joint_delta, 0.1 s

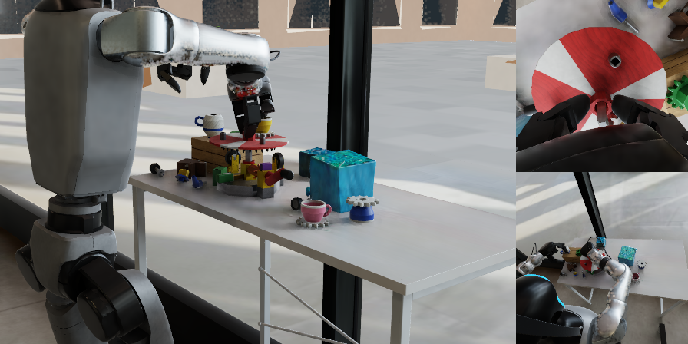R joints -83 -22 92 28 -8 12 -3, 371 39 119, 3 5 -100, 44 90 6, 23, tips -25 64 124, -24 93 117, -53 38 50. L joints -48 84 -54 -3 -24 -3 1, 326 165 207, -6 -60 -80, 85 -45 27, 45, tips 23 55 123, 26 107 126, 50 39 48. Camera -589 -1060 372, 65 72 -22, 74 -67 1

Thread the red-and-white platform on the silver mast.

R510514507520494495492477t500500500i500500500m500500500 L500500500500500500500507t500501500i500500500
